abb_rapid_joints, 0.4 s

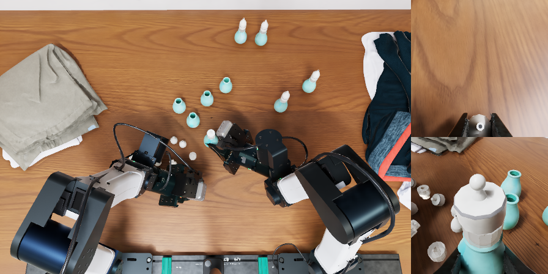R joints 28 108 24 60 -29 -11, 308 5 68, 49 79 -36, 85 -52 0, 27. L joints -22 95 29 -11 47 73, 180 43 30, -12 -74 -66, -98 18 -2, 18. Camera 24 30 908, 33 -1 -94, 0 -100 1
T_ROB_R: MoveAbsJ [27.9,108.3,24.4,60.0,-28.6,-11.4], vmax, fine, tool0;
T_ROB_R: g_MoveTo 26.6;
T_ROB_L: MoveAbsJ [-21.7,94.8,29.3,-10.8,47.5,73.2], vmax, fine, tool0;
T_ROB_L: g_MoveTo 18.4;

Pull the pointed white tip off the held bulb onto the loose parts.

T_ROB_R: g_MoveTo 16.5;
T_ROB_L: MoveAbsJ [-21.9,96.5,29.4,-10.9,47.0,73.0], vmax, fine, tool0;
T_ROB_L: g_MoveTo 4.6;
